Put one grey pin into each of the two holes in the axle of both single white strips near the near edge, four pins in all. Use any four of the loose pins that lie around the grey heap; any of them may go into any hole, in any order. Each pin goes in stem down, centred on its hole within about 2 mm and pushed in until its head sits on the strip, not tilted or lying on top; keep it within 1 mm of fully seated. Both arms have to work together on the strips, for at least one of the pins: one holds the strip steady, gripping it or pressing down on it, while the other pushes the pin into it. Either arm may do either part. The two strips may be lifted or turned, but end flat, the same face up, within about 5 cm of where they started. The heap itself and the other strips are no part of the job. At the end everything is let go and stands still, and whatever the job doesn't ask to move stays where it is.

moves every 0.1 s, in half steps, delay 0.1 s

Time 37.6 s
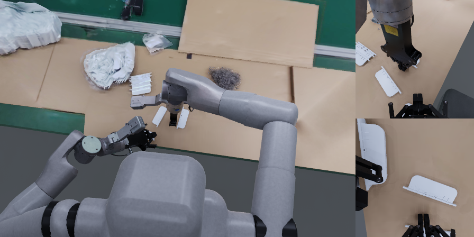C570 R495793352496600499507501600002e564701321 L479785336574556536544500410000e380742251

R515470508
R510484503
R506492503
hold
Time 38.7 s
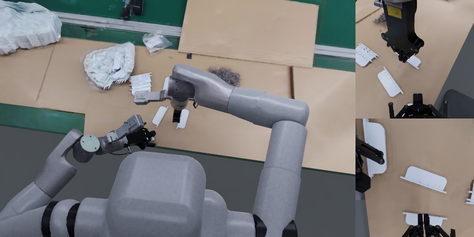C570 R497788354488599502509499600002e572699318 L478783337575556536544499410000e380741251

R506496499502508534500e578522465 L473468522
R505498495503510540500e583526457 L474472520
R512498498505512540500 L480482515
R512502496503510540500 L485490512
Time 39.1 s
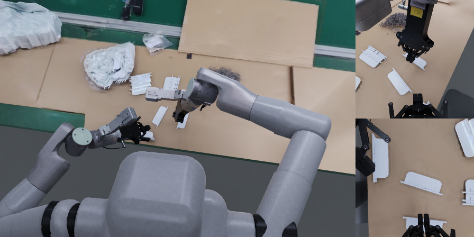C570 R496786354461592507515499599002e587704311 L474777340575556536544500410000e378738253

R509504495503510540500 L491496505
R512506496505512540500 L494500503
R511508494505510540500 L496502501
R513510494505510540500 L498504500
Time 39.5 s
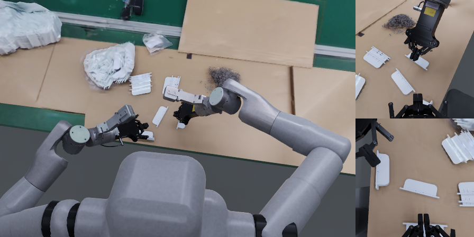C570 R497785354436575514521499598002e599712299 L473776341575556537544500410000e377738253

R513510494507512537500e534546437
R513514494507512537500e526546440 L496502501
R511520490507510537500
R513526494507510535500
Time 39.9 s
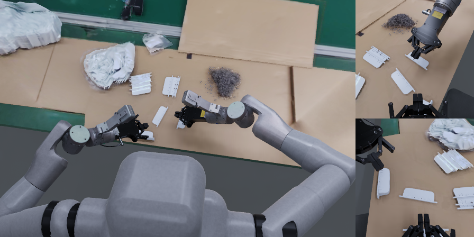C570 R497785354420555523526499596002e604718289 L473776341574556536544500410000e377738253

R511526494506508529500
R509528495505508522500
R506526497502506514500
R501526496501502508500
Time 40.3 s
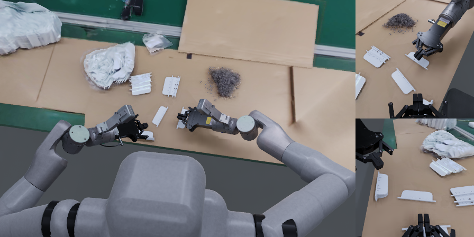C570 R499789354412536530532500595002e604724284 L472776341574556536544500410000e377738253

R500514498
R498508498
hold
hold
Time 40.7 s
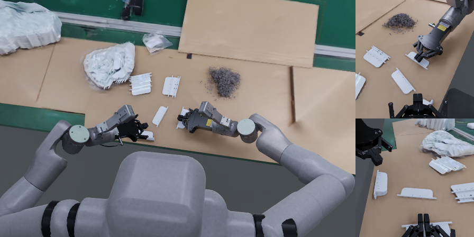C570 R499791354411534530532500595002e603726284 L472776341574556536544500410000e377738253

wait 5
R500502500
R502506502
R502508502
R500508500
R498506498
R500506498
